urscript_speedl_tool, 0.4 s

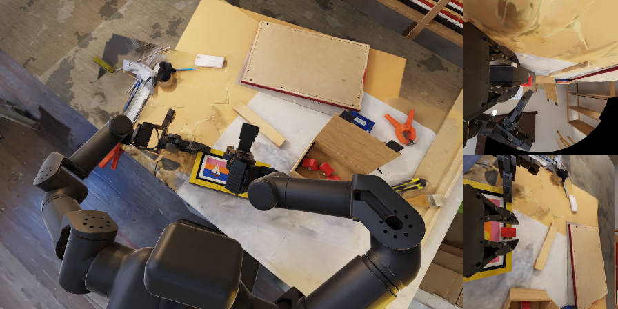R 39 838 265, 2 85 53, 96 13 -23, 42. L -80 897 279, 97 14 -21, 14 -99 -3, 57. Camera 957, 1 96 29, 100 -1 0

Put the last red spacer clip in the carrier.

speedl(in_tool([-0.012, -0.008, -0.001, -0.01, -0.02, 0.02]), a=5) # right
rq_move(155) # right
speedl(in_tool([0.000, 0.000, 0.000, 0.00, 0.00, 0.00]), a=5) # left
rq_move(219) # left
